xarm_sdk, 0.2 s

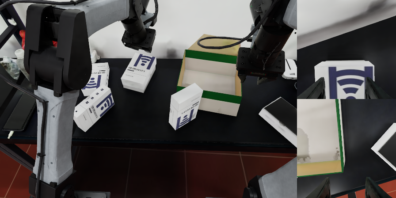R 314 -254 153, 18 -13 -97, -25 -97 8, 40. L 508 61 110, 43 -13 -89, -31 -95 -1, 45. Camera -83 -2 555, 62 6 -78, 5 -100 -3
right.set_servo_cartesian([314.4, -253.9, 153.2, 175.1, -12.2, -13.4])
right.set_gripper_position(346)
left.set_servo_cartesian([508.4, 61.3, 110.0, -179.3, -26.6, -18.6])
left.set_gripper_position(393)

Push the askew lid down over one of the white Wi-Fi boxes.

right.set_servo_cartesian([314.4, -253.9, 153.0, 175.1, -12.2, -13.4])
right.set_gripper_position(342)
left.set_servo_cartesian([505.7, 57.7, 68.8, -180.1, -23.8, -19.8])
left.set_gripper_position(388)
